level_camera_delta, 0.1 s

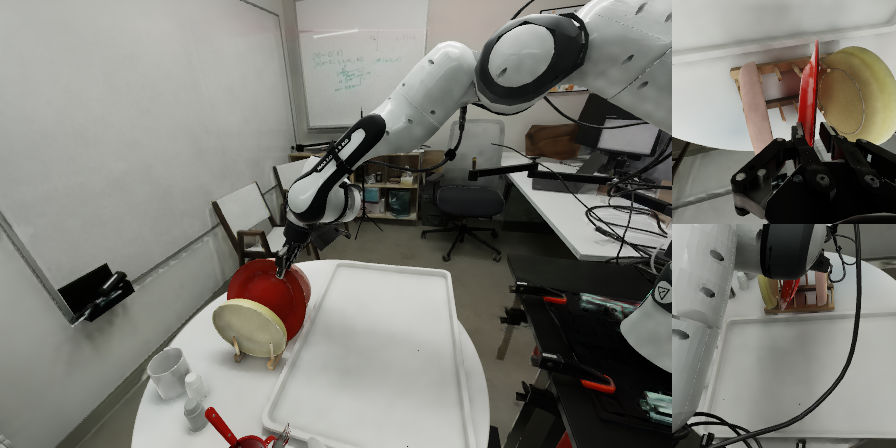R -186 452 629, -43 90 -10, -32 -25 -91, 27. Camera 670, -3 44 90, 100 7 0

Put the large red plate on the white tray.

R495502506505501500497
